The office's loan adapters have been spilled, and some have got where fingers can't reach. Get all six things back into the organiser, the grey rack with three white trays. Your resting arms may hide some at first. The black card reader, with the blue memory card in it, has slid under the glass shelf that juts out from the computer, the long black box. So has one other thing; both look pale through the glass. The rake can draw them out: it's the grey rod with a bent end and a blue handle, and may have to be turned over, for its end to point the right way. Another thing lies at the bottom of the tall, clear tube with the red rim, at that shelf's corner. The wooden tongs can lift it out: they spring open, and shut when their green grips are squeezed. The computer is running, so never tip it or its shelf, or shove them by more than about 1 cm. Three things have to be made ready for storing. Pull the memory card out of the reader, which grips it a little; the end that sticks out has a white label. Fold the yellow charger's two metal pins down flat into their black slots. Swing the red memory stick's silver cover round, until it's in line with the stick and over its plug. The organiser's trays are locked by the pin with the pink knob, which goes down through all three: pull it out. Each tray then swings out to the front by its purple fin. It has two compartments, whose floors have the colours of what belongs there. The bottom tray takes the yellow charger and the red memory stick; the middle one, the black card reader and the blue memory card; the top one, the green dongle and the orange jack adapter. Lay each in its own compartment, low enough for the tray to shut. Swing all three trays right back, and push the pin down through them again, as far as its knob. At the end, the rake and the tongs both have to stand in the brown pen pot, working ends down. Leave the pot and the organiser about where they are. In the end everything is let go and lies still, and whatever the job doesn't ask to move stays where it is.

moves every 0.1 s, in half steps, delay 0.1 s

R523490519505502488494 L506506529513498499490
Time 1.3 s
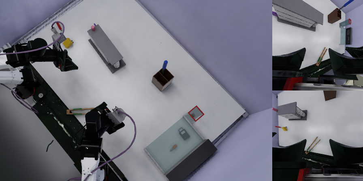C576 R467792295539562569564535432087 L423789354583552521552443437086

R544480539510504478494 L511514558525496499490
R551476547512504472495 L513514566530496499492
R566468557515508466493 L519512579537496497490
R573460561518508459493 L523502584544500493490
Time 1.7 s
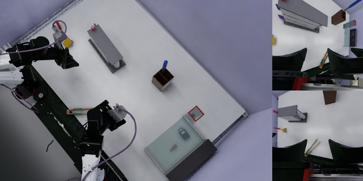C576 R470792299542559569566532433080 L423793360581553526555448435076

R570460556519508461495 L525496578542500492493
R575456560520510458493 L525496583546498492489
R579450563521510457494 L527492582548500491490
R571450558521510460500 L523490575545498490493
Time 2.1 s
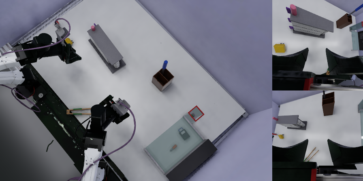C576 R478790306551548571569526433071 L425797370580549534556459428062

R576450558520510458493 L522488582548498491485
R577446559523510456494 L525484585550496490486
R571446554521510460495 L522482577548496491490
R574446554522510459493 L523486584548496491500
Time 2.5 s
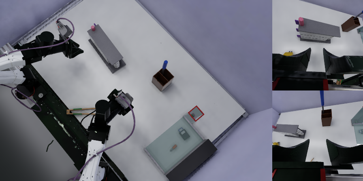C576 R488787315560534572571518432062 L427800380580542543557471423045

R573440557523510456494 L523484591551496491500
R569442550523510461495 L521480587547496489500
R570442552522510459489 L519478577543496491500
R573436553523510456489 L520470565542498489500
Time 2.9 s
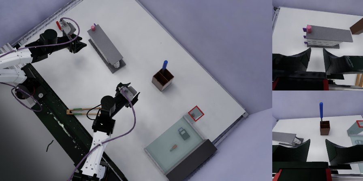C576 R497784323566520573572511432055 L429804391579535551559484421045

R567434547523510461492 L518466554537498488500
R569434550525510460500 L511470547532498491500
R569422555528510460500 L509472539527498491500
R560416551530508464500 L507472531523498491500
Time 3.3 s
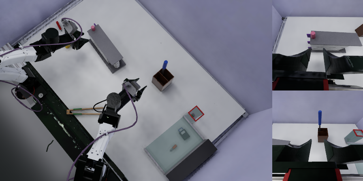C576 R506785330570508571571502430046 L431804397579527555559492419045

R557418550526504473500 L506478526519498493500
R549420543523502480500 L503482521516498495500
R548426542521500485500 L502482520515498494500
R533440532516500488500 L499482519513498495500
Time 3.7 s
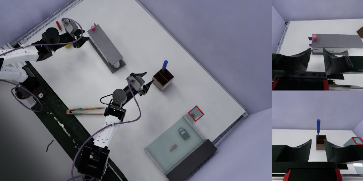C576 R514782337573497569569499427046 L432803399579523556559496419045

R526456529513498490500 L498484517511498496500
R522460526511498491500 L500484516510498497500
R523458528511498491500 L501486513510500497500
R522458522512498493500 L501486513510500497500
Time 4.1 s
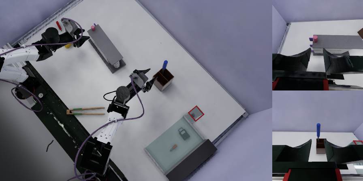C576 R518781341573496569569499427046 L432803400579522557559497419045

R519458521512498493500 L501486513510498497500
R519456521512498493500 L501486513510498497500
R518456519512500493500 L501488513510500497500
R517458518510500494500 L500488512508500498500
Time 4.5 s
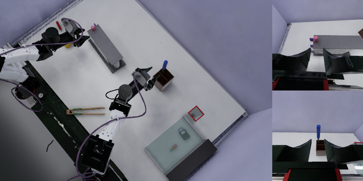C576 R520781343573495569569500427046 L432803401579521557559498419045

R514460515510500494500 L500486512507500496500
R515462514510500494500 L501486509507500496500
R515464514510500494500 L502486508507500496500
R514466512510498494500 L502486508507500496500
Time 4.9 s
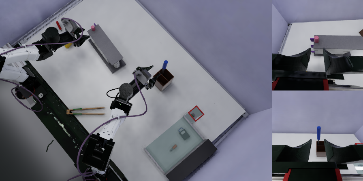C576 R521781344573495568569500427046 L432803401579521558559498420045

R511464510510498494500 L502486508507500496500
R510460508510498494500 L502486508507500496500
R508458509510500494500 L502488508507500496500
R508458509510500494500 L501490506505500497500
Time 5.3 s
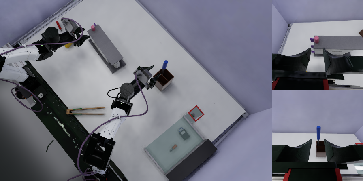C576 R521781344572495569569499427046 L432803402579520558559498420045

R508458509510500494500 L500492504
R508460509510500494500 L499494503
R507460508510500494500 L499494503
R507460508510500494500 L499494503
R507460508510500494500 L499494503
R507462508510500494500 L499496503
R507460508510500494500 L499496503
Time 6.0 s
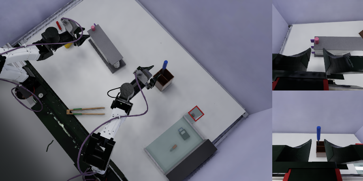C576 R521781344572495569569500427046 L432802402579519558559499420045

R507464508510500494500 L499496503
R507470505509500495500 L500496500
R506472506506500494500
R506472506506500494500
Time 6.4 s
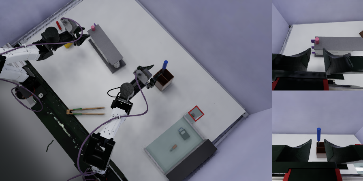C576 R521779344572493569569500427046 L432802402579519558560499420045

R506472506506500494500
R506474506507500496500
R507474505507500496500
R506474506507500496500
R506474506507500496500
R506474506507500496500
R506476506507500496500
R506476506507500496500
R505478504507500496500
R505482501504500495500
R505484501
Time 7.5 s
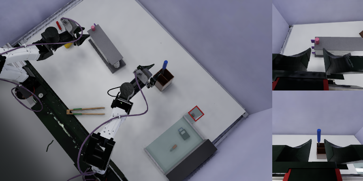C576 R522778345572492569569501427046 L432802402579518558560499420045

R505484501
R504484502
R504484502
R504484502
R516490511 L511500507
R526496520 L521504516
R535500528 L532506523
R534504526 L538506529
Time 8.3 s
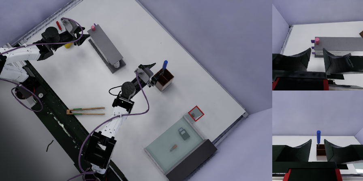C576 R524778346573491568568501427046 L432803403579519558560499420045

R524500521 L534490526
R517494518 L530486524
R515492514 L527488519
R515492514 L528488521
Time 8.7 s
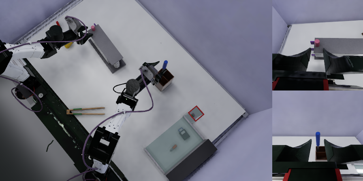C576 R528780349573491568568500427046 L436805405579520558560499420045

R517494513 L528490521
R513494511 L525490518
R511494510 L522490515
R508494509 L520492514
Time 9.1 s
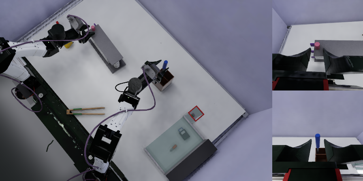C576 R530780351573491568568500427046 L438805407579519558560499420045

R508494509 L520492514
R508494509 L520492514
R507494508 L518492510
R505494504 L515492510
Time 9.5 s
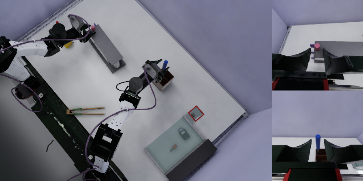C576 R531781352572491568569500427046 L439805408579519558560499420045

R504494502 L514492508
R504492502 L514492508
R504492502 L514492508
R504492502 L514492508
R502492503 L511494507
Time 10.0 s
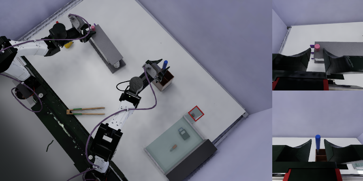C576 R531781352572491568569500427046 L439805409579519558560499420045

R502494503 L505498504
R501494502
R501496502
R501496502
